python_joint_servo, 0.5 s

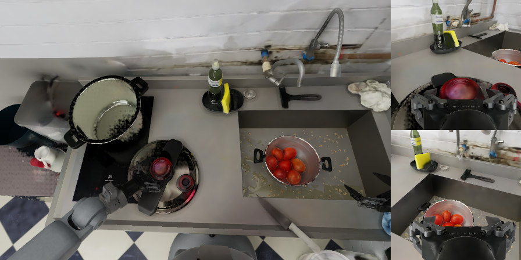R joints -143 47 110 122 53 -31 -48, 302 -459 180, 74 31 -60, 39 -92 1, 102. L joints 151 -20 -74 -130 -54 -2 13, 358 198 78, 64 -64 -43, -70 -71 0, 101. Camera 139 6 899, 42 8 -91, 3 -100 -7
right.servo_j([-2.497, 0.824, 1.921, 2.122, 0.927, -0.537, -0.844])
right.gripper.move(0.102)
left.servo_j([2.632, -0.357, -1.289, -2.261, -0.940, -0.037, 0.229])
left.gripper.move(0.101)

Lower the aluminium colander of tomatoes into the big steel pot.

right.servo_j([-2.530, 0.765, 1.881, 2.054, 0.920, -0.450, -0.856])
left.servo_j([2.623, -0.415, -1.408, -2.332, -0.981, 0.094, 0.283])
left.gripper.move(0.102)
